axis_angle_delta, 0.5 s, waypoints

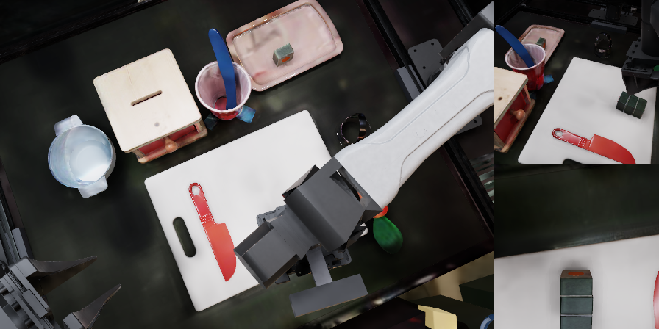R -126 -60 113, -26 5 -96, 13 99 1, 58. L -90 202 246, 30 -82 -49, -94 -35 1, 45. Camera -117 14 735, 17 -8 -98, -40 -92 0

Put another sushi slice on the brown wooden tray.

right position: -3.4 -0.6 -4.6; rotation: -0.90 -0.20 0.38 2.9; gripper: 7.0
left position: 0.0 0.0 0.0; rotation: 0.10 -0.76 0.65 0.1; gripper: 4.4
